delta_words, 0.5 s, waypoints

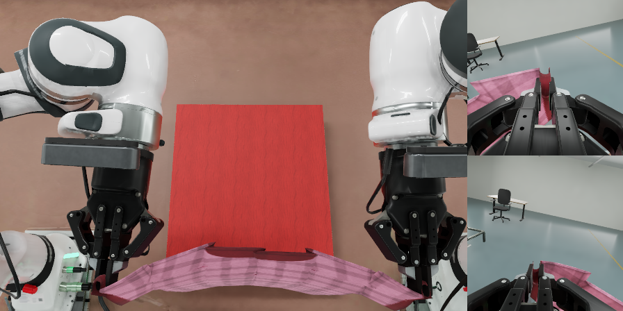R 226 493 -6, 2 24 -97, -98 -19 -7, 12. L -173 494 1, -9 13 -99, -98 19 11, 12. Camera 1033, -2 95 32, 100 2 0

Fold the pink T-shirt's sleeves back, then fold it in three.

R left 1 up 2 away 1 tipaway 0 close 11 L right 1 down 1 away 2 tipaway 0 close 11
